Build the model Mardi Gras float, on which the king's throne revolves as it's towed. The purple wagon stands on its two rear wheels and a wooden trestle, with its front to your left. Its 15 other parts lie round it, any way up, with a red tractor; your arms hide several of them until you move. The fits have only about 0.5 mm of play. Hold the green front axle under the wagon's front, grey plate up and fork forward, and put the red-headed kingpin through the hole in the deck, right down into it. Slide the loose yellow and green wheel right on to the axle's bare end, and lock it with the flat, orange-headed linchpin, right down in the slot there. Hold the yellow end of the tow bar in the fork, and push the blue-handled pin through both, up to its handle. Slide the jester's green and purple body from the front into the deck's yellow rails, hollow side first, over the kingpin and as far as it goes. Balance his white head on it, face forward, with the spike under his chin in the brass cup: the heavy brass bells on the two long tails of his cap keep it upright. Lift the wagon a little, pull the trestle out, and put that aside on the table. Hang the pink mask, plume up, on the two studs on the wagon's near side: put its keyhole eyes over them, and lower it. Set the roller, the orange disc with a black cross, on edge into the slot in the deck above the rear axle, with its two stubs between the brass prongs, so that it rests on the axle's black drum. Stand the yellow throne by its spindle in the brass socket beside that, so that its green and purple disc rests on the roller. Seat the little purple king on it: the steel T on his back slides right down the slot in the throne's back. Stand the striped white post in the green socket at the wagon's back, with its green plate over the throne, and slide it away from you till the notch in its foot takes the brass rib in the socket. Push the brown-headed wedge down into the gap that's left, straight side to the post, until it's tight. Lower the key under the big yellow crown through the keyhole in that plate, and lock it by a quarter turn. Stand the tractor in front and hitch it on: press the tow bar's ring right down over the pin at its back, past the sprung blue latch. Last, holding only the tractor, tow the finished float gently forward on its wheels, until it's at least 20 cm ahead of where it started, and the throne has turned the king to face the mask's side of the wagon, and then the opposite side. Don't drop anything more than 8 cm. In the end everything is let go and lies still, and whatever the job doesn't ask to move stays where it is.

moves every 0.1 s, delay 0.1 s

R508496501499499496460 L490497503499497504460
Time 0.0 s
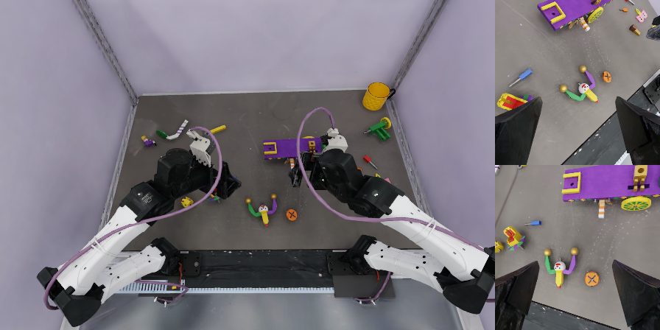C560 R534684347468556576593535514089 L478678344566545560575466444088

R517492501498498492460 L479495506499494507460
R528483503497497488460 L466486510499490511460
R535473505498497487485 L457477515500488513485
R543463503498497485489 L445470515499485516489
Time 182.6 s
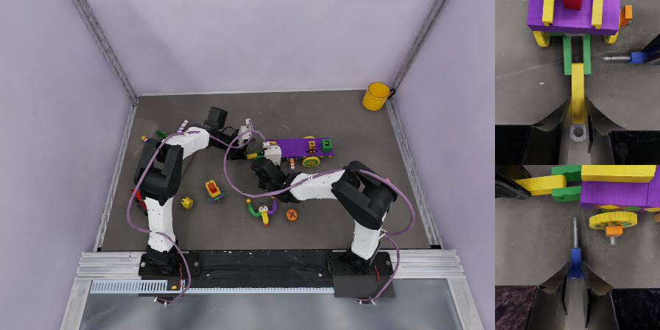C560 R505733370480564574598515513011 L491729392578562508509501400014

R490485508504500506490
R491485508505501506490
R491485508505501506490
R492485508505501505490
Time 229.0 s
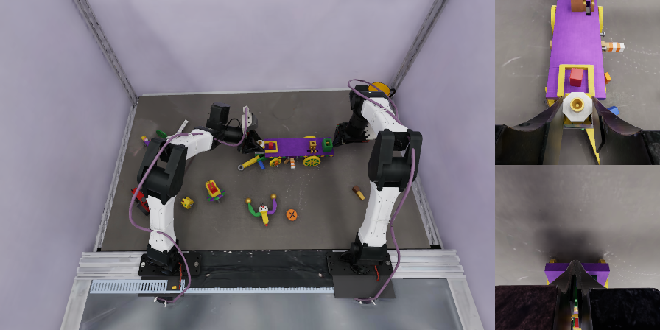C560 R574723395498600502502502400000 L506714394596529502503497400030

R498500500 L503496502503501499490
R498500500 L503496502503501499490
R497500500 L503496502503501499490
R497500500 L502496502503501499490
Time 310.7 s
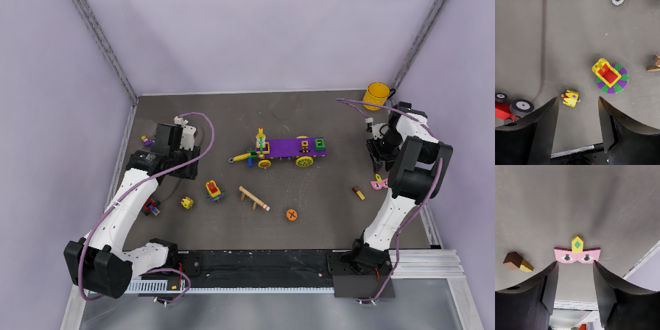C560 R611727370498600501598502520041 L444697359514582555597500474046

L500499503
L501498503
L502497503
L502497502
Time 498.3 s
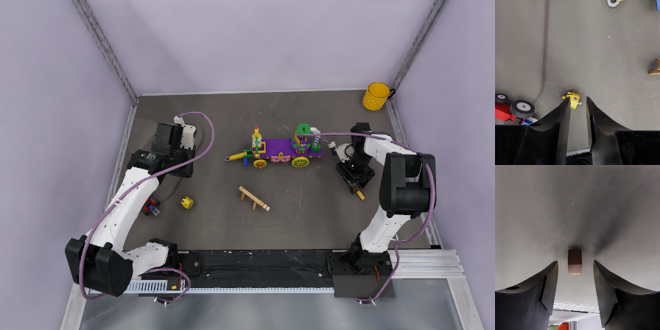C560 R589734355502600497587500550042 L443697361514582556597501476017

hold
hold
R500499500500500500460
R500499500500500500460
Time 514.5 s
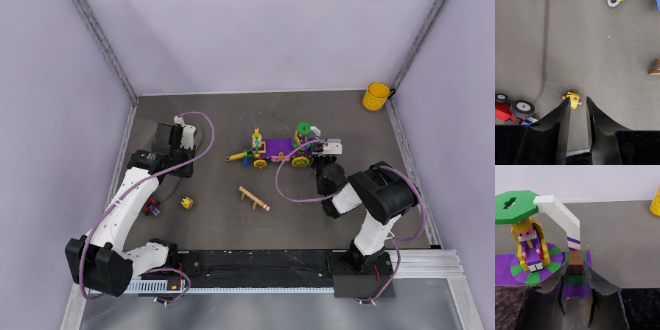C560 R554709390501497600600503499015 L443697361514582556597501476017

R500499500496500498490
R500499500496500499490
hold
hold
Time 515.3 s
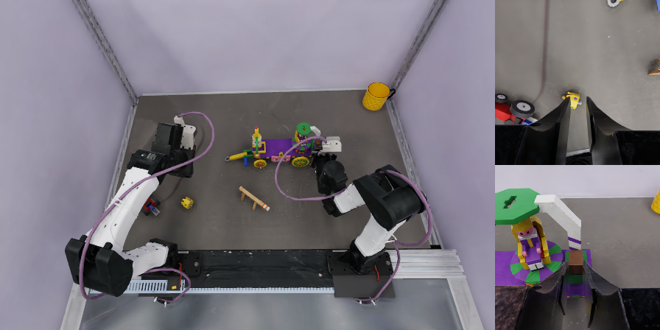C560 R554709390499501600600501501015 L443697361514582556597501476017

hold
hold
hold
R501499500501500501490
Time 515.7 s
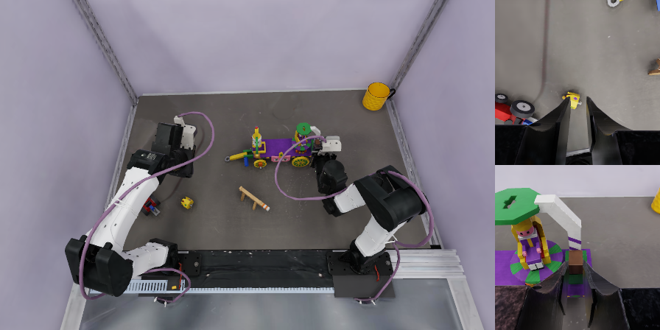C560 R554709390499502600600501501015 L443697361514582556597501476017

R501500500502499501490
R506501500501498500490
R510502500
R516501500
R519501500
R518501500
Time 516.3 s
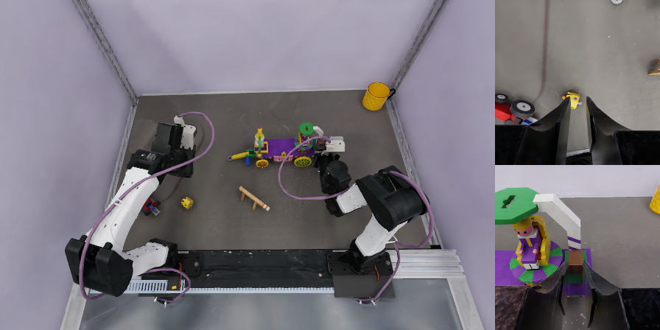C560 R557710390499501600600502501015 L443697361514582556597501476017

R518501500
R517501500
R517501500
R518501500
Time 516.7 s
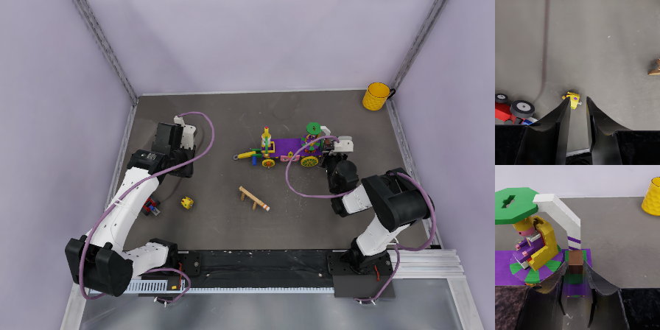C560 R563710390499501600600502501015 L443697361514582556597501476017

R518501500
R518501500
R517501500
R514500500500499499490
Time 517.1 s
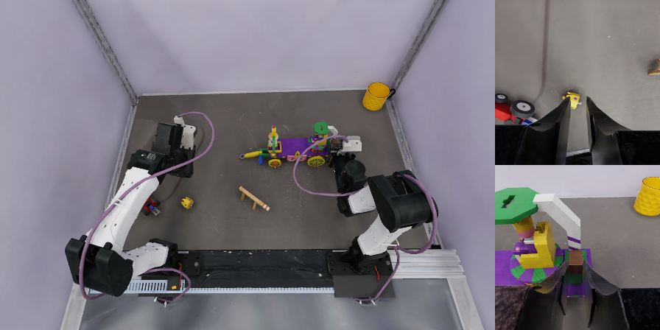C560 R569710390500501600600502500015 L443697361514582556597501476017

R511501500500500499490
R506501500
R503501500
R502501500
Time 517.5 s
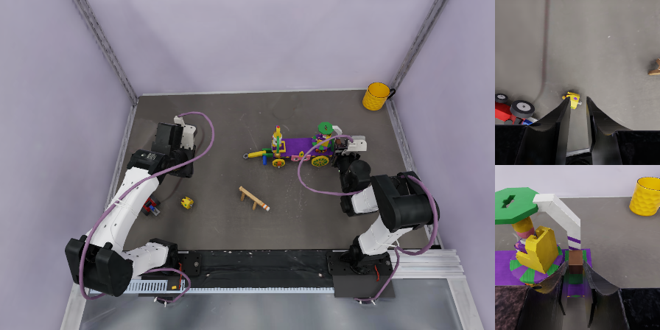C560 R572710390500501600600502500015 L443697361514582556597501476017

R502500500
hold
hold
hold
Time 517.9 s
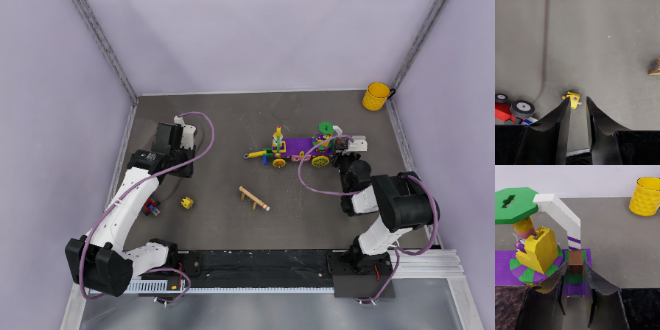C560 R573710390500501600600502500015 L443697361514582556597501476017

hold
R501500500500500500515 L499499498498498499540
R501500500500500500515 L498499495495496498540
R501500500500500500514 L497498494493494497533
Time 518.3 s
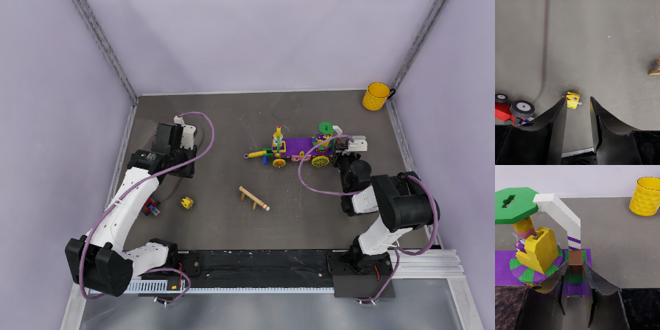C560 R573710390499502600600502501021 L443697360513582556597501476040

R500496502 L496497493491492496505
R498496501 L495495493489489495500
R498496501 L495495491487487494500
R498497501 L494497488484483492500
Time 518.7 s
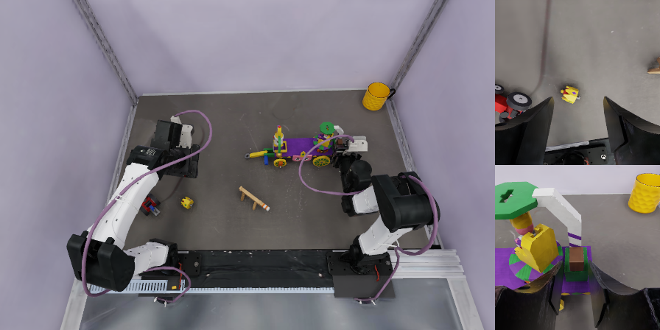C560 R573711390500503600600501500029 L442697359511585551599497483059

R498498500 L493500485480479491500
R497497497 L491504483477474489500
R497495493 L490507482474469488500
R499495488 L490512482472466487500
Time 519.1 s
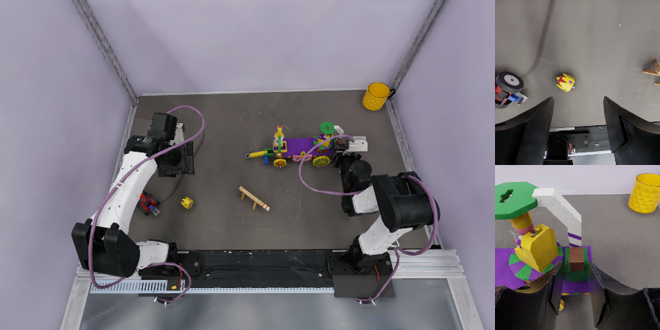C560 R573711389500503600600501500029 L438698358508592538599490505059

R500494483 L490516483472464487500
R503496480500501499500 L492520484473464488500
R504484484502501500500 L492523484473464488500
R506473490503502500500 L493526485474464489500
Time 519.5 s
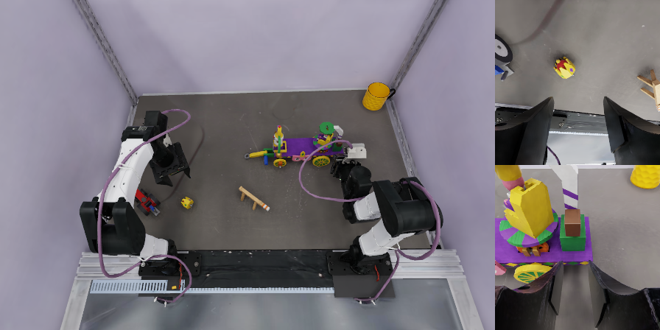C560 R574719382500515599600500500029 L434705355508598516590486541059

R509473491500503499500 L493530484474464489500
R512477489495504499500 L495532484476468491500
R516483487491505499500 L496532484478473492500
R518478486490506499500 L499528488483479493500
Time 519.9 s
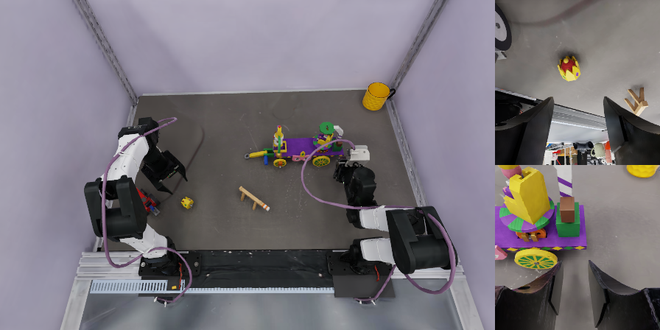C560 R576718376502523597600499498029 L429715352513599498571493571059

R518470488491507500500 L500525490488484494500
R519465485490507501500 L503520490491490496500
R520464482489508501500 L506516490494495497500
R522463476486508502500 L506508491495498497500
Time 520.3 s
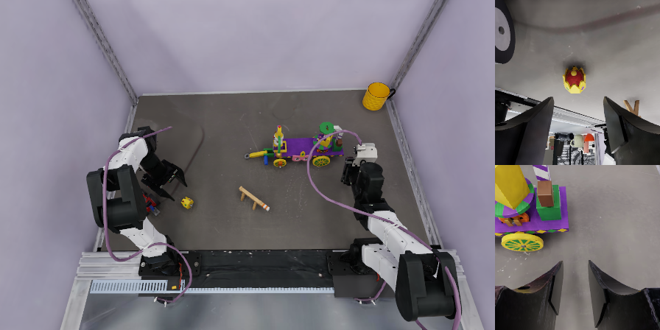C560 R582715369509538592600496492029 L428723351517598490560498580059

R521463472485508504500 L506503491495499497500
R522459468484509506500 L505500491495499497500
R522457467484509507500 L505499491495499497500
R520456472487509508500 L505499491495499497500
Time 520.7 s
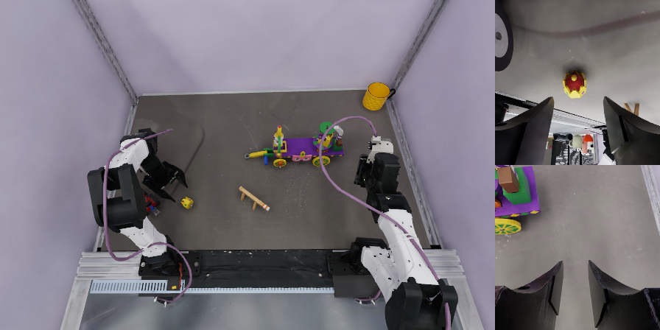C560 R590709361518555582598494483029 L428725350517598490559498581059

R519456478490509508500 L506499491495499497500
R517461488495507507500 L506499491495499497500
R515464495498505505500 L505499491495499497500
R514467504503504503500 L503499491495499498500
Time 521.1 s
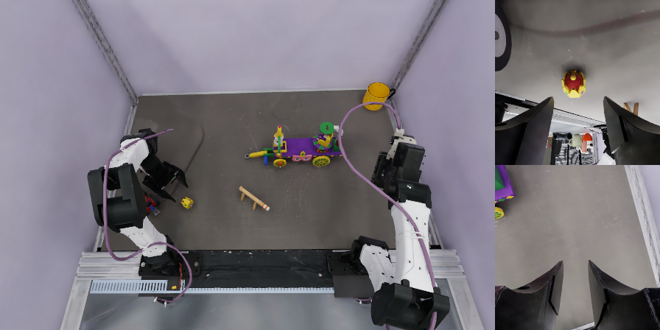C560 R598699350524572565595497469029 L429725350518598489559498581059

R514466510507503500500 L502499492496500499500
R510466515511501498500 L502499494
R507467518513499497500 L501499497
R504469519514498497500
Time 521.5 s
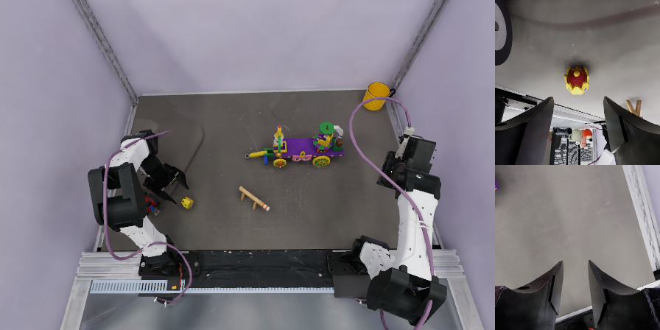C560 R601698347524578557593498464029 L430725348519597486558500581059

R504470519514498496500
R504469520515498496500
R505469520515498496500
R505470520514498496500
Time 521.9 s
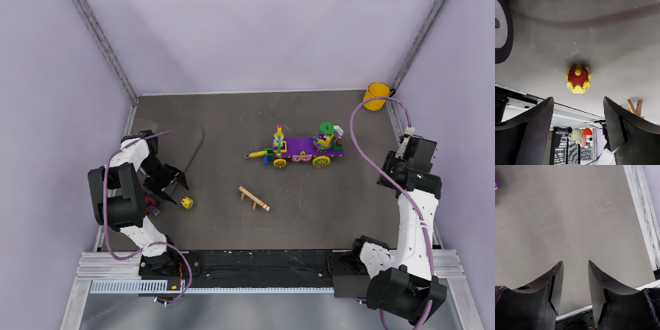C560 R601698347523579557593499464029 L430725348519597485558501581059

R505475517513499496500
R504483514510499497500
R503491509506499498500
R502496506503500499500
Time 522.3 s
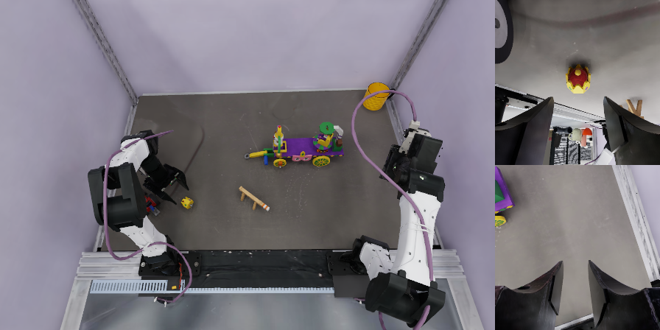C560 R602691351524571566594500466029 L430725348519597485558501581059

R501500503
hold
R500503499
R500503499
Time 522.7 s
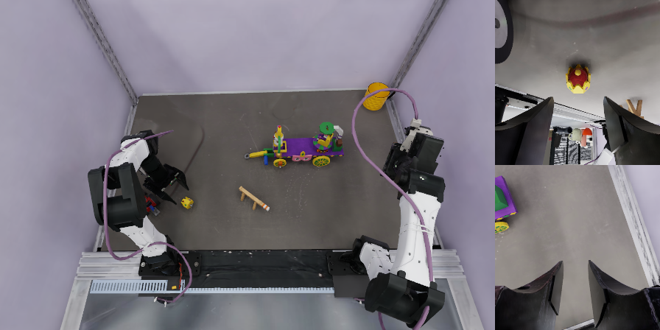C560 R602690352525569568594500466029 L430725348519597485558501581059

R500503498
R500503498
R500503498
R500503498
R500503499
R499503498
R499502498 L501506501502499500500
R499502498 L503512501504498500500
R500502498 L504517500504498500500
R499502498 L505518499503499500500
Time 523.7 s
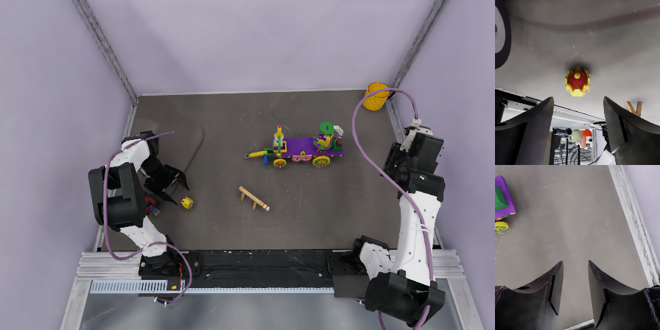C560 R602690353524569568594500466029 L430727348519597486558501582059

R499502498 L505516502504499500500
R499502499 L505517503503499500500
R500502499 L505515499
L505514496499499499500
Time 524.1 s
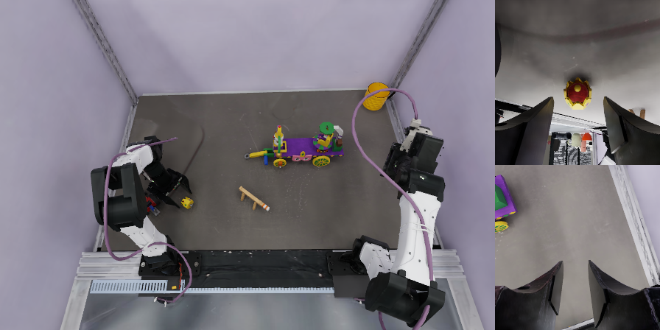C560 R602690352524570568594500466029 L431731347519597487558500582059

L504510496
L503507497
L502505498
L502504498
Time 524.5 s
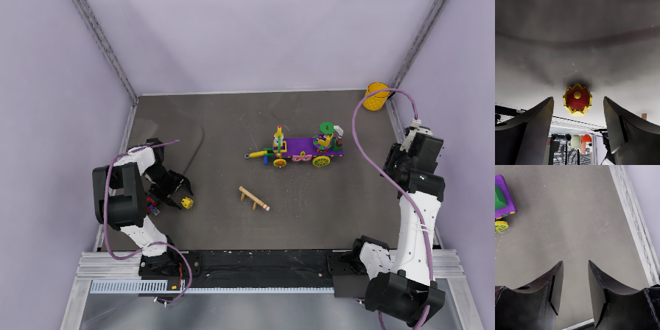C560 R602690352524570568594500466029 L432733346519597487558500582059

L502503498
L502503497
L502503497
L502502498
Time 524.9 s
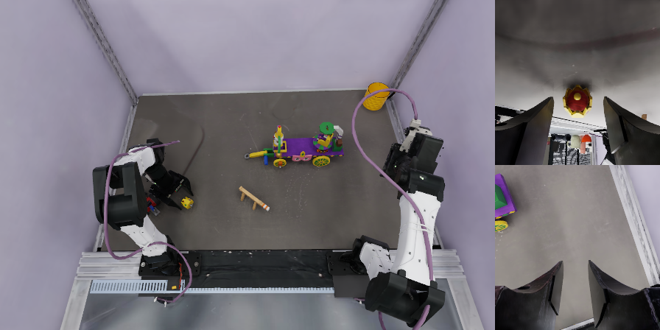C560 R602691352524570567594500466029 L432734346519597487557500582059

hold
hold
hold
hold
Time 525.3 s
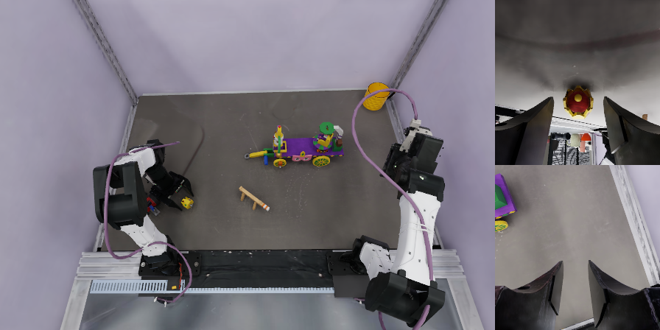C560 R602691352524570567594501466029 L432734346520597486557500582059

hold
L500500500500500500460
L500500500500500500460
L500500500500500500460
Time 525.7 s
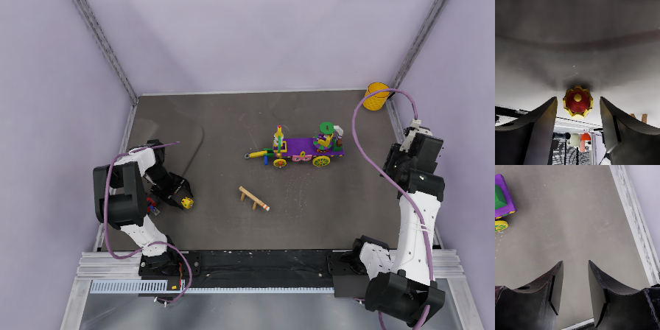C560 R602691352524570567594501466029 L433734346520597486557500582042

L500500500500500500467
L500499499500500500467
L500499498499500500467
L500495497
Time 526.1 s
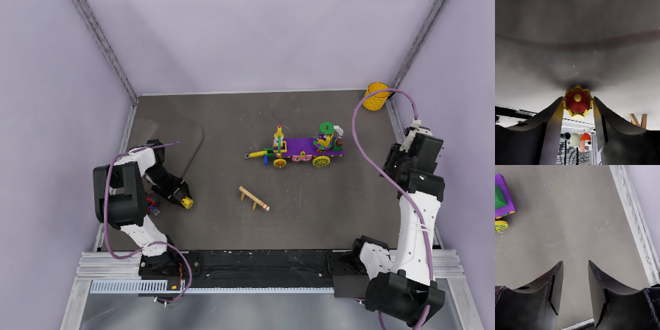C560 R602691352524570567594501466029 L433734346520597486557500582033

L500490496498501500490
L499484496498502502490
L498478496498504503490
L496469502500508507490
L493463507502512511490
L492457513505518517490
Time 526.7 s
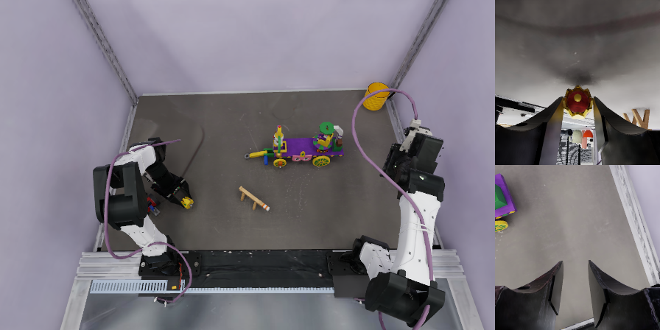C560 R602691352524570567594501466029 L433732345519597483558503581033

L491454516506522521490
L494451523509528526490
L495449529511532529490
L502449536514534532490
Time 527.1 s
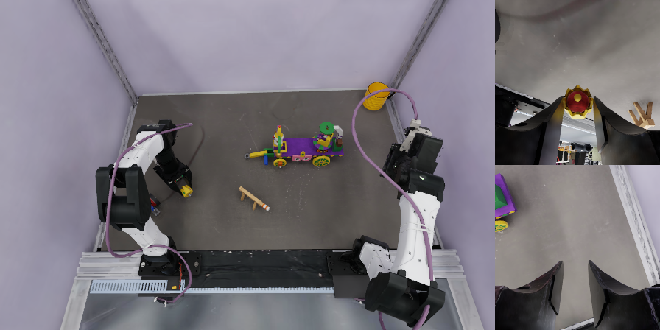C560 R602691352524570567594501466029 L435718353499600490575507566034

L507452540516534533490
L515459543518532533490
L521464545521531533490
L531467547525529531490
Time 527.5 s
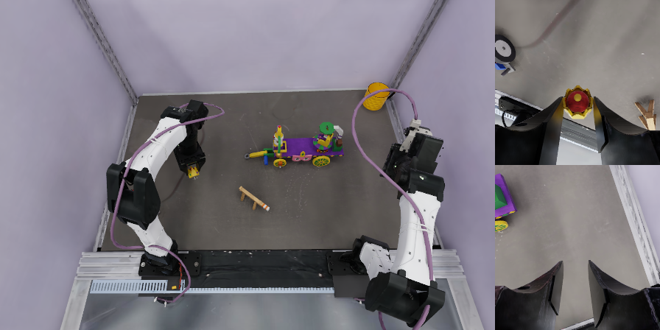C560 R602691352524570567594501466029 L444706366475596513590518539034

L540469549529529530490
L553473547533527527490
L563477546536526525490
L571483537538523521490
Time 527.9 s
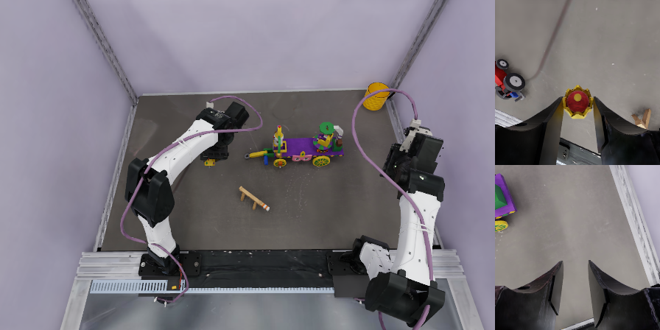C560 R602691352524570567594501466029 L461701374463583542593534514034

L575486530539520517490
L575492518539517513490
L572498507538515511490
L567506496536512509490
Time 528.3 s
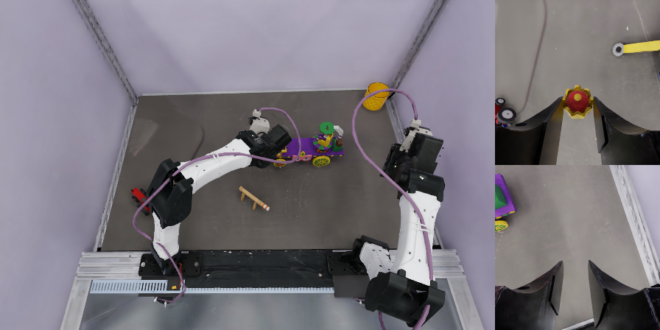C560 R602691352524570567594501466029 L483703378468564569590544501034

L565509489535510506490
L560513482534508503490
L556516476532507501490
L544518475527506501490
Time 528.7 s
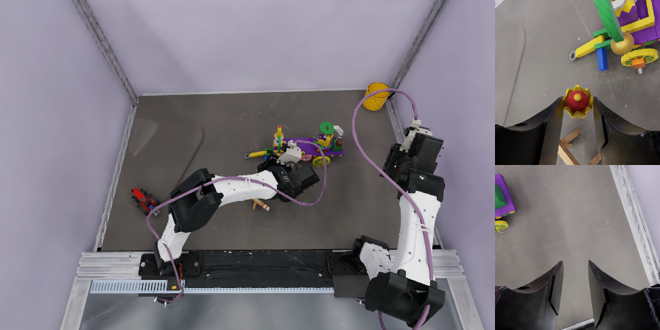C560 R602691352524570567594501466029 L505712371478543588585552496034

L535519477523504501490
L520516486517501500490
L510513494513499500490
L500508501510498501490
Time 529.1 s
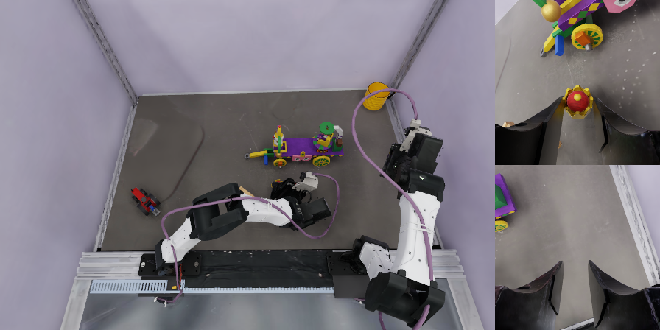C560 R602691352524570567594501466029 L519726359488528595583556494034

L495505504509497502490
L495499504508497502490
L496499503506497502490
L496499503505498502490
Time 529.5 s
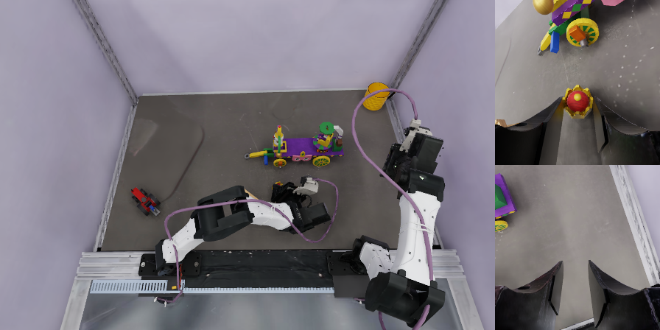C560 R602691352524570567594501466029 L519728359488524596582557496034

L496499502504498501490
L497499502504498501490
L497499502503498501490
L497499502503498501490
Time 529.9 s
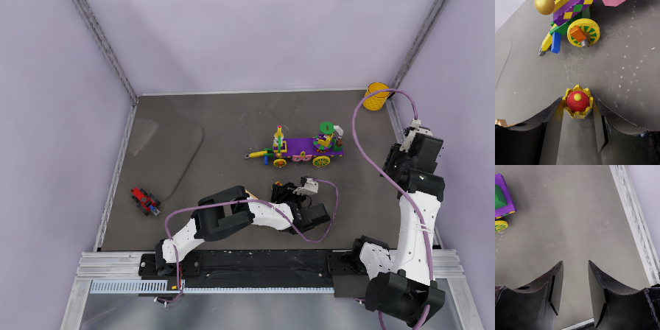C560 R602691352524570567594501466029 L519728360487523597582557498034

L498499502
hold
hold
hold
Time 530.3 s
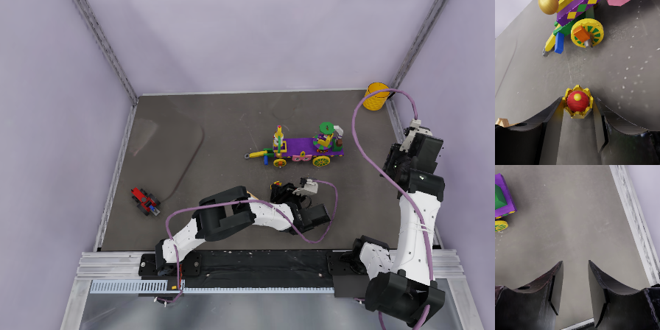C560 R602691352524570567594501466029 L518728360486520597581559500034

hold
hold
R500500500500500500531 L500499501500500499515
R500500500500500500531 L501499501500500500515
R500500500500500500522 L501499500500500500514
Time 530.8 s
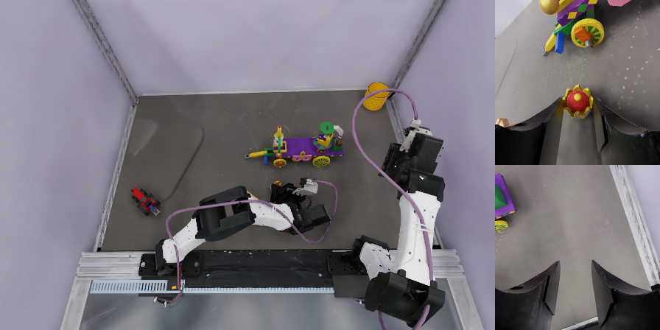C560 R602691352524570567594501466048 L518728360485520597581559500039

L501498500
L501496500
L501496501
L501496500
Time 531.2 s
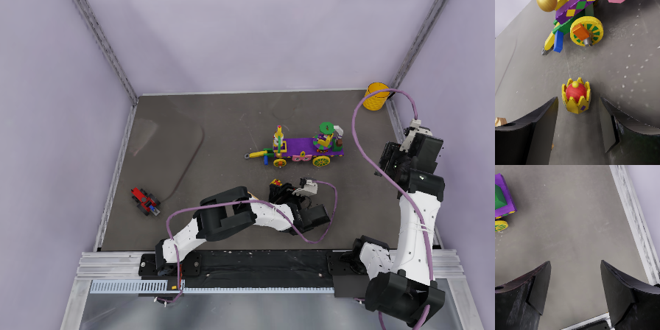C560 R602691352524570567594501466060 L518729360485520597581559500047

L500496500
L500496498
L500496497
L500495495
L501495494
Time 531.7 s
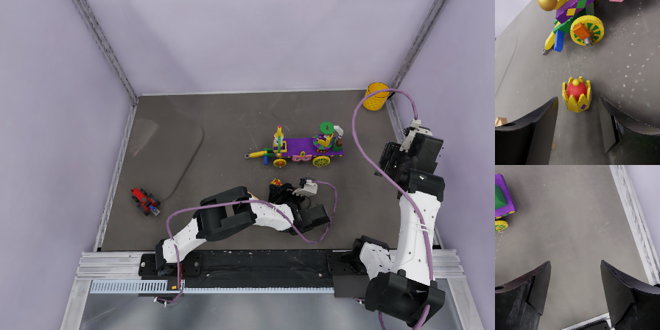C560 R602691352524570567594501466060 L518729360485520597580559500047

L502494492
L503494491
L503494489
L503494489
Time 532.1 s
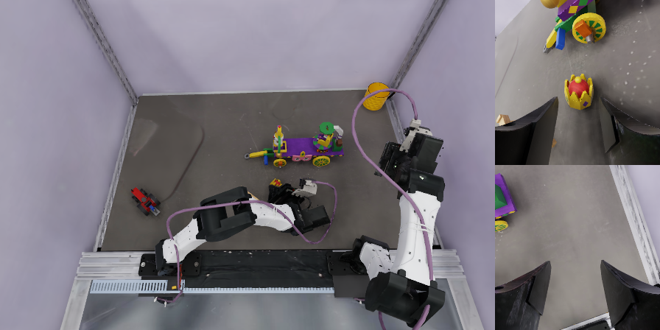C560 R602691352524570567594501466060 L517729358485521597581559500047

L502494489500500500500
L502494489
L501495488
L500499487
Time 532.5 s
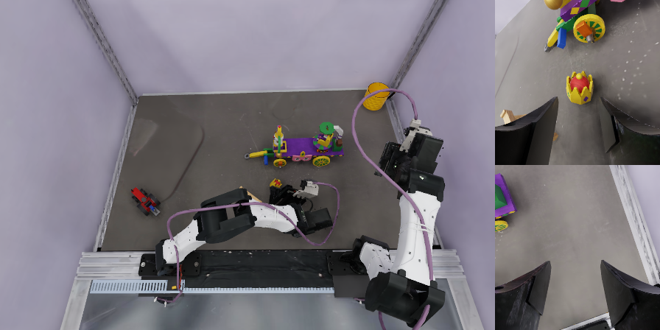C560 R602691352524570567594501466060 L518727356485521597582558500047

L498501486
L498502486501501503500
L498501485501500503500
L499500485501500503500
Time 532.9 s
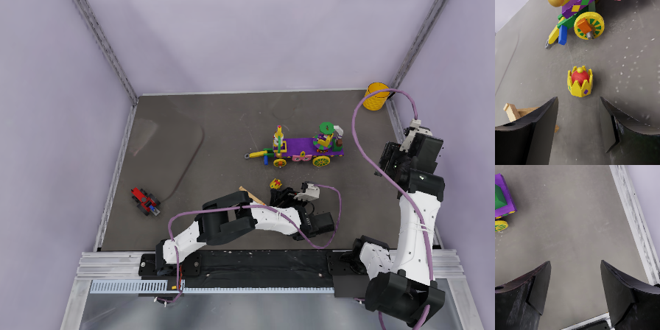C560 R602691352524570567594501466060 L519726354485521596582557500047

R500500499 L500498484500500503500
L497498483500500504500
R496502499500502502500 L494496484498499505500
R491504499499503504500 L493496484496498505500
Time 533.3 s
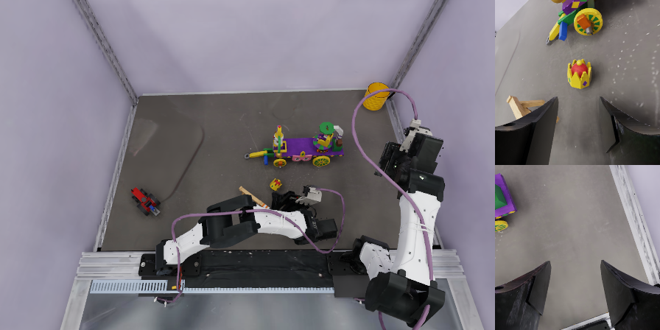C560 R602691352524570567594501466060 L520725350484522596582557501047

R486506498499504507500 L488493487491496507500
R481508498499505509500 L484491490487493508500
R475512497499508512500 L478486495480489507500
R470514496498510515500 L472483500475485507500
